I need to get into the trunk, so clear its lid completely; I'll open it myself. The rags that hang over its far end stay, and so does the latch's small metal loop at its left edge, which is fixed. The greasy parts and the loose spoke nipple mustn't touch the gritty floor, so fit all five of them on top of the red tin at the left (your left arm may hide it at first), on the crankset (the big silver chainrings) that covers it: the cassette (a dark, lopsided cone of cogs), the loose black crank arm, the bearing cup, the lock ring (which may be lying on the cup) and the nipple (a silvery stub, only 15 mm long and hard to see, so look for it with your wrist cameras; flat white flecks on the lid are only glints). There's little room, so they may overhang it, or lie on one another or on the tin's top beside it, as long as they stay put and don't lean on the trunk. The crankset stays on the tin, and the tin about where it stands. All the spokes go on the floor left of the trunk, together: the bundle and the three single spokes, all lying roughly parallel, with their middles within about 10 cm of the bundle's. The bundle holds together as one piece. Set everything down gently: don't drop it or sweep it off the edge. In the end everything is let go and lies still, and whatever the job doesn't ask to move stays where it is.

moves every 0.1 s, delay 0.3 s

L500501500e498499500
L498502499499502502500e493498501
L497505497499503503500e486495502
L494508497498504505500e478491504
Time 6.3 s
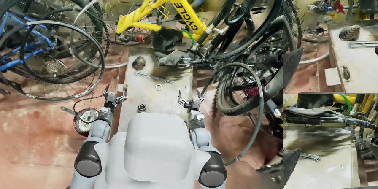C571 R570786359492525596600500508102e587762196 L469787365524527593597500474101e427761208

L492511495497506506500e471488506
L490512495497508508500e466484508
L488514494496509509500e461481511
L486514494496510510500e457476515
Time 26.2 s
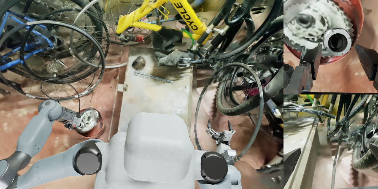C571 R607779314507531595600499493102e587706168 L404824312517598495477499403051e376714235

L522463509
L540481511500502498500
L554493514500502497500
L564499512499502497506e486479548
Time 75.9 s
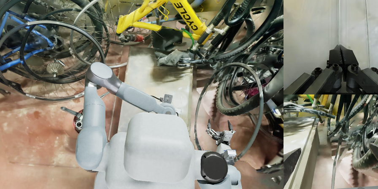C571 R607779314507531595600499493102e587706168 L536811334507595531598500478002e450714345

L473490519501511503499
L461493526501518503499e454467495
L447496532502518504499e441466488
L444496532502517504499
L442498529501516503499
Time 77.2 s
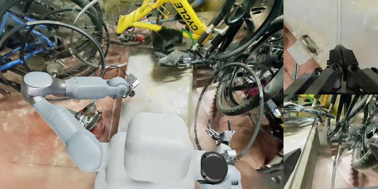C571 R607779314507531595600499493102e587706168 L483807364520594527569506428001e394693318

L427510525497500499499e486492476
L433523523
L440535519498499500499
L460555508
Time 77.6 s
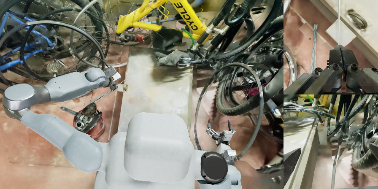C571 R607779314507531595600499493102e587706168 L457810373524595522564502423001e384692306

L473568505498500501499
L489575495498502501499
L493576494498502502499
L497575492e520548520
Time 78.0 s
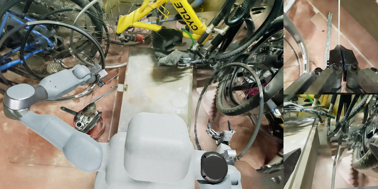C571 R607779314507531595600499493102e587706168 L443828380526594521563500423001e386696309

L497574494499502502499e520554513
L498572496
L499570496500501501499
L497554497
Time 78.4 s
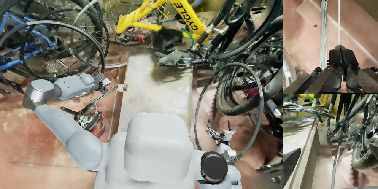C571 R607779314507531595600499493102e587706168 L443857378526595519560500420002e396712319

L493539497499500501499
L493523501e508522496
L494516501e504516495
L496509500500499501514
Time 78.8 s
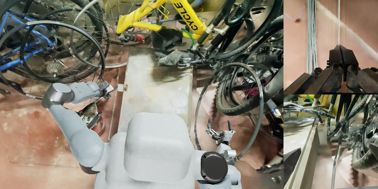C571 R607779314507531595600499493102e587706168 L445878376527595518559499419002e405728322

L497504500500500501509
L498501501500500500506
L497501500
L497501500
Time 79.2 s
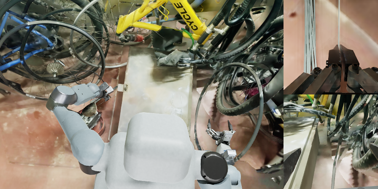C571 R607779314507531595600499493102e587706168 L444882377526595518559499419010e407732321

L497501499
L497501500
hold
hold
hold
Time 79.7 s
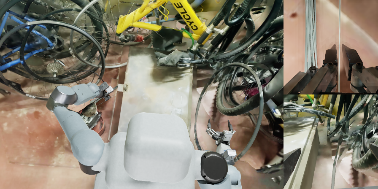C571 R607779314507531595600499493102e587706168 L444882377526595518559499419010e407733321

hold
L500490499
L500480500
L503460501503498498500
L507446499505496496500
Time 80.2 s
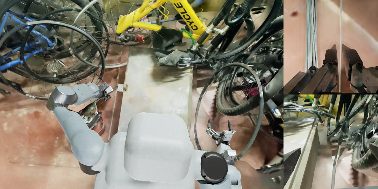C571 R607779314507531595600499493102e587706168 L444881376526595518559499419010e404730320

L510435495505495495500
L515430496506495494500e459469459
L517427497507496493500e461474453
L517427497507495493500
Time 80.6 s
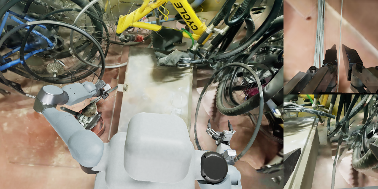C571 R607779314507531595600499493102e587706168 L442863376527593524564502423010e393719313

L520429494506495494500
L523428493506495494500
L533434487504495495500
L542440482503496497500e490494473
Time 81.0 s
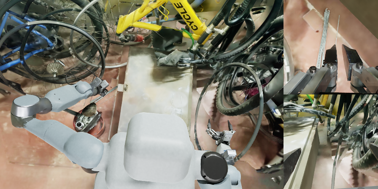C571 R607779314507531595600499493102e587706168 L446835375531588535570503429010e380709297

L557459474499498498500e499504495
L564477468496499499500
L569489465495499500500
L569491467495498501500
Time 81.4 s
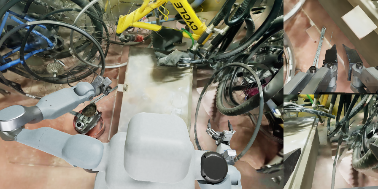C571 R607779314507531595600499493102e587706168 L459813369531586540576503435010e377705290

L569493468495497501500
L569493471496496500500
L569495474496494500500
L568496476496492500500
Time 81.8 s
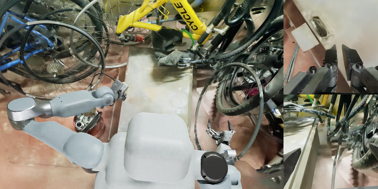C571 R607779314507531595600499493102e587706168 L485810356527590535580500440010e385712304

L568496479497491500500
L566498481497490500500
L566500484497489500500e576536531
L565501486498487500500e579531524
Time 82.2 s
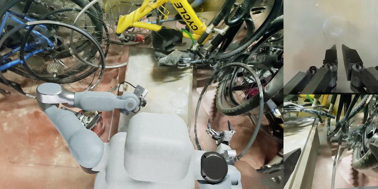C571 R607779314507531595600499493102e587706168 L512808346522592534587497451010e407724324

L564502487498486500500
L561503489498487500500
L542507494498490500500
L524511498499494500500e534491508
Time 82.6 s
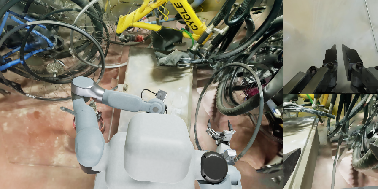C571 R607779314507531595600499493102e587706168 L539808339516593534594496467010e437734335

L508509501500497501500e516488507
L501503503
L499501502
L499500501
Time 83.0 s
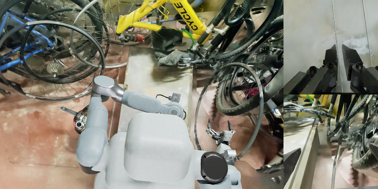C571 R607779314507531595600499493102e587706168 L551811337513593534597495477010e454737338

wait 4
L499506500
L499512500500499500500
L498516499e504491504
L498517499e506487506
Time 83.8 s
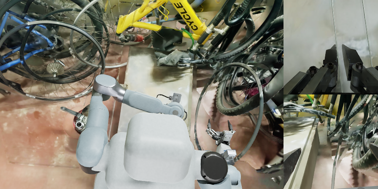C571 R607779314507531595600499493102e587706168 L551811337513593534597495477010e456735339

L498511503
L499508502
L500504500
Le503494503
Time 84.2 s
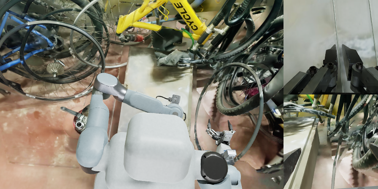C571 R607779314507531595600499493102e587706168 L551817337512593534597495478010e457733339

Le503494503
hold
hold
hold
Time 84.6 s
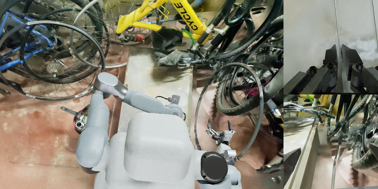C571 R607779314507531595600499493102e587706168 L551818337512593534597495478010e457732340

L500501500500500500490
L500502500500500500490
hold
Le506487505
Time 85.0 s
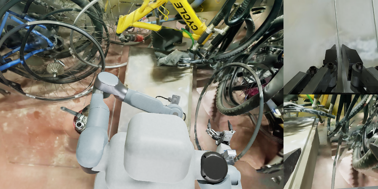C571 R607779314507531595600499493102e587706168 L551818337512593534597495478004e457731340

L500493500e506482507
L499484501
L501479501
L502478500
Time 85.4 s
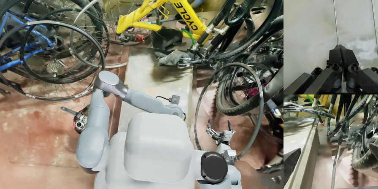C571 R607779314507531595600499493102e587706168 L551818337512593534598495478002e458729341

L502486500e503485505
L502493501e503488504
L501497502
hold
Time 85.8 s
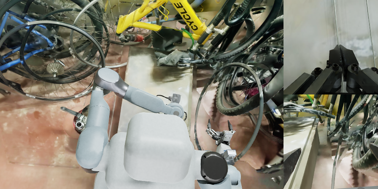C571 R607779314507531595600499493102e587706168 L550812337512593534598495479002e459724343

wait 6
L494495502500502501499
L488491505500504501499
L471491514501510501499
L457494520501515501499e445470500
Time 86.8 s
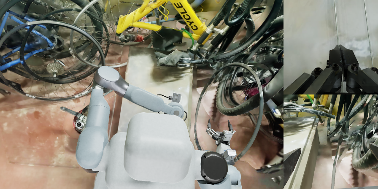C571 R607779314507531595600499493102e587706168 L550810337512593534597496477002e456720344

L444496524501516502499e434468494
L441496524501516503499
L439498523501515503499
L439498523501514502499
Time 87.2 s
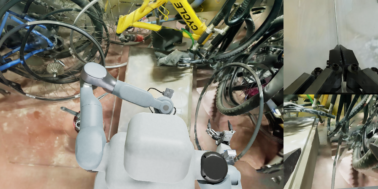C571 R607779314507531595600499493102e587706168 L535808345518593532591497458002e439712342

L437500522501512501499e433488463
L436500522501511501499e437491458
L436502520499509501499
L436502521500509501499
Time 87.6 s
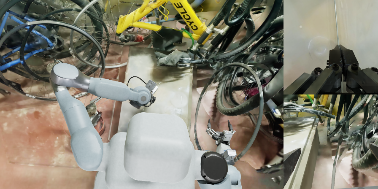C571 R607779314507531595600499493102e587706168 L512806355522593530579500439002e412702333

L433503525501507502499
L432504524500506502499
L432504524499505501499
L429505525499503500499
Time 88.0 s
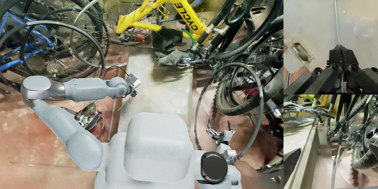C571 R607779314507531595600499493102e587706168 L487807363526593526569501427002e392698316

L429506524500502500499
L429508524500502501499e489490478
L440526520500502501499e498496496
L448542519500502501499
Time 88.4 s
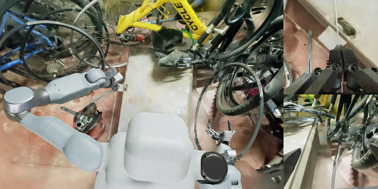C571 R607779314507531595600499493102e587706168 L461808372529593522562500421002e383695304

L464561508498502501499
L477569504499502502499
L489573499
L493574497499501501499e519543522
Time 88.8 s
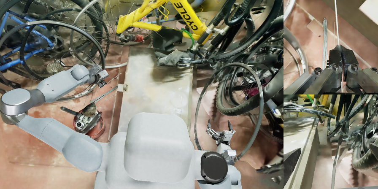C571 R607779314507531595600499493102e587706168 L444822380531593522558500418002e383697304

L496573496499502501499e520549517
L496572498499501501499
L498569500499502501499
L496567500
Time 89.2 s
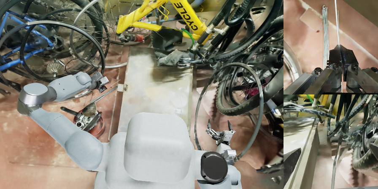C571 R607779314507531595600499493102e587706168 L443851379531593520555500416002e392710314

L494552500500500502499e522543502
L493537499e515533496
L494522502
L497515502
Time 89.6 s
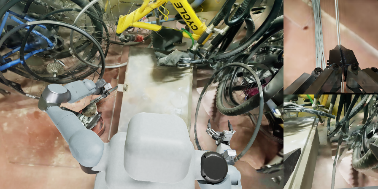C571 R607779314507531595600499493102e587706168 L444876378531593518551499414002e402727320

L497508501500500500514
L497503500500500500509
L497500502501500500506
L498500501
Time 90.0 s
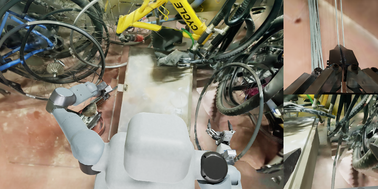C571 R607779314507531595600499493102e587706168 L444882378531593518552499415003e406734319

L498501500
L497501500
L498501500
hold
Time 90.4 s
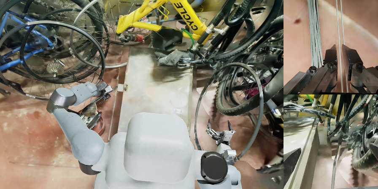C571 R607779314507531595600499493102e587706168 L443882379531593519552500414010e406735319

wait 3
L500490500
L500480500
L504461499502498498500
L510448495505496497500
L514438491507494496500
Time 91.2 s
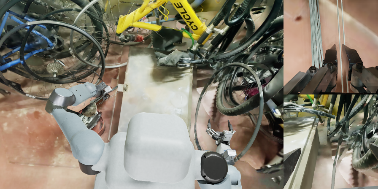C571 R607779314507531595600499493102e587706168 L442879379530593519552500415010e402731317

L521431489507494494500e458469457
L522428490507495494500e462473452
L521427492508494494500
L524430488507494495500
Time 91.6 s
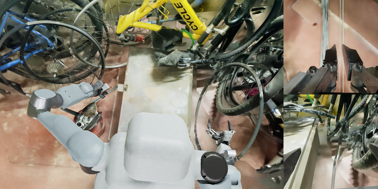C571 R607779314507531595600499493102e587706168 L442856377531590530560506420010e388718307

L526430486506494495500
L536435480504495495500
L543440476503495495500
L556460469498498496500e498502491
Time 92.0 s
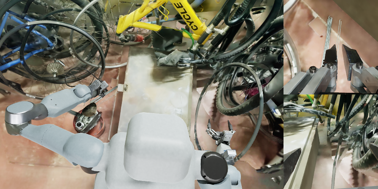C571 R607779314507531595600499493102e587706168 L447829373531585542569510428010e377709291

L563477464494500496500
L569489463492500496506
L567494463491500497506
L569495466492500497500
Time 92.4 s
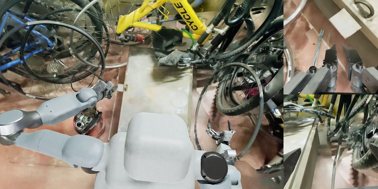C571 R607779314507531595600499493102e587706168 L465812363532584543574506433010e375707286

L568496469494498498500
L569496471495497498500
L570496472494497497500
L570496476495496498500
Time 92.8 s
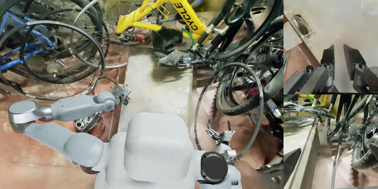C571 R607779314507531595600499493102e587706168 L490811350532588535577497437015e384716301

L570496480496494499500
L570497482497493499500
L569498485498493499500e575541528
L569499488498492500500e580536521
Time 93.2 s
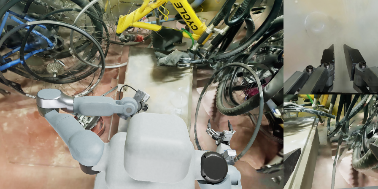C571 R607779314507531595600499493102e587706168 L518810340531590531582491444015e405730319

L570499490498490500500
L568499493500490501500
L565501495500490502500
L546506498500492501500e560494508
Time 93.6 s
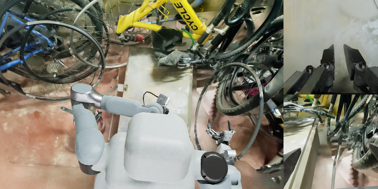C571 R607779314507531595600499493102e587706168 L545808335527590533589490455015e436743330

L527511501500495501500e536488508
L509509503
L504503500
hold
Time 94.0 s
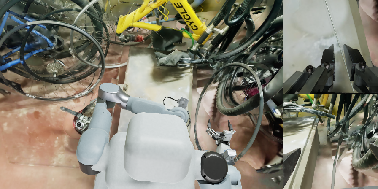C571 R607779314507531595600499493102e587706168 L565810333522591536593491466015e461746332

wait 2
L501506499
L501512499
L499516499e502493504
L499517499e503491505
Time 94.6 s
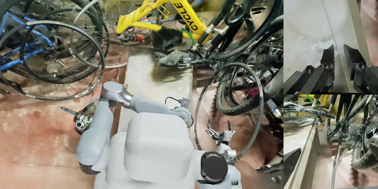C571 R607779314507531595600499493102e587706168 L566811333521591536593492465015e464744333

L499511502
L499508501
L501503500
Le503495503
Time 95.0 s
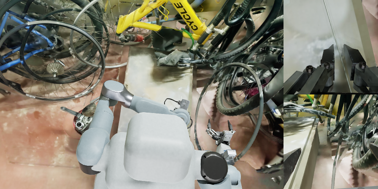C571 R607779314507531595600499493102e587706168 L566817333521591536594492465015e464743334

Le502495503
hold
hold
hold
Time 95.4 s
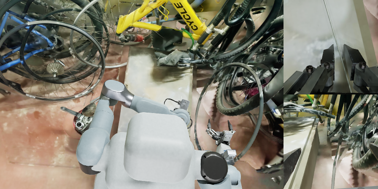C571 R607779314507531595600499493102e587706168 L566818333521591536593492465015e464742334

hold
L499502500500500500492
L499502500500500500492
L499502499500500500487
L499501499500500500492e504490505
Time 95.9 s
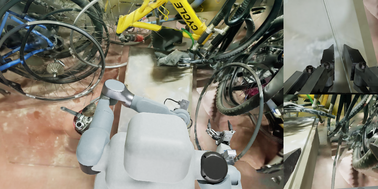C571 R607779314507531595600499493102e587706168 L566818333521591536593492465013e465742335

Le504488506
hold
L499492500
L500484500
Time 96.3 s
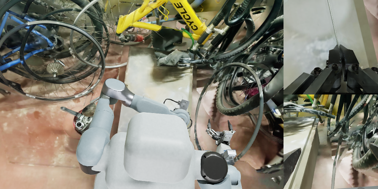C571 R607779314507531595600499493102e587706168 L566818333522591536593492465003e465740336

L502478500
L503477501e505478510
L503485500e505481509
L503492502
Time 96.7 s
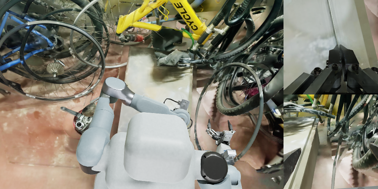C571 R607779314507531595600499493102e587706168 L565814333520591536594493466003e465738337

L502498500
L502498500
L502498500
L501498499
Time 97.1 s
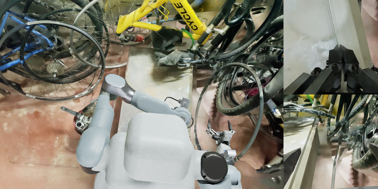C571 R607779314507531595600499493102e587706168 L565811333521591536594492465003e466734339

hold
hold
hold
hold
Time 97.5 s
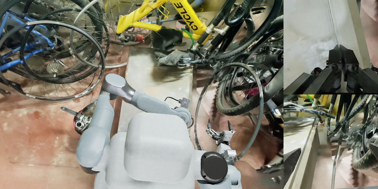C571 R607779314507531595600499493102e587706168 L566811333521591536593492465003e465733339

L494496503500501500498
L487492506500503500498
L467494516500508501498
L453496522500512500498e438474507
L441498527501512500498e425472501
L439499525501513501498
